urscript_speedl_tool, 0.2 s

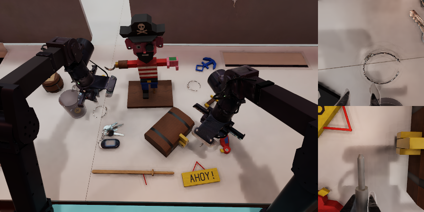R 160 625 290, -20 96 -20, -75 -2 66, 12. L -238 626 443, 10 99 2, -14 3 -99, 21. Camera 690, -1 84 54, 100 1 0

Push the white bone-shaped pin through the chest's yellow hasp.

speedl(in_tool([-0.034, 0.027, -0.027, -0.20, 0.04, -0.05]), a=5) # right
rq_move(228) # right
speedl(in_tool([0.000, 0.000, 0.000, 0.00, 0.00, 0.00]), a=5) # left
rq_move(197) # left
